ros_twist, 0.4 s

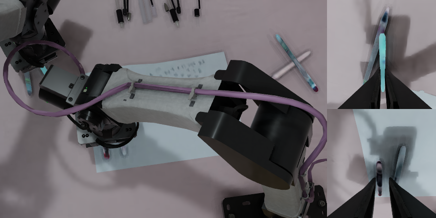R 187 -15 16, -1 -2 -100, 3 -100 2, 27. L 353 104 13, 5 2 -100, 42 -91 0, 7. Camera -1 2 851, 26 -15 -95, -14 -98 12

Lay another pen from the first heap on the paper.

right_twist: {linear: {x: 0.010, y: -0.038, z: 0.099}, angular: {x: -0.01, y: -0.01, z: 0.07}}
right_gripper: {position: 0.027}
left_twist: {linear: {x: -0.011, y: -0.020, z: 0.108}, angular: {x: 0.01, y: 0.02, z: -0.06}}
left_gripper: {position: 0.000}
